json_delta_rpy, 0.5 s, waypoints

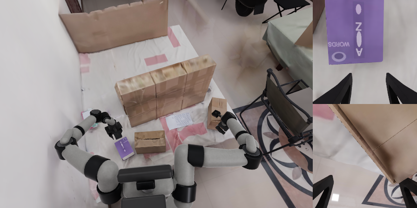R 351 -525 130, 11 -13 -99, 60 -78 17, 90. L 359 217 113, -36 -3 -93, -42 90 14, 45. Camera -116 -43 1228, 54 -3 -84, -9 -100 -2

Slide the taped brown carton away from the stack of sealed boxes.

{"right": {"position": {"x": 0.5, "y": 63.7, "z": -4.3}, "rotation": {"roll": 1.4, "pitch": 0.8, "yaw": 4.1}}, "left": {"position": {"x": -0.1, "y": -0.4, "z": -0.6}, "rotation": {"roll": 0.1, "pitch": 0.0, "yaw": -0.5}, "grip": 0.51}}
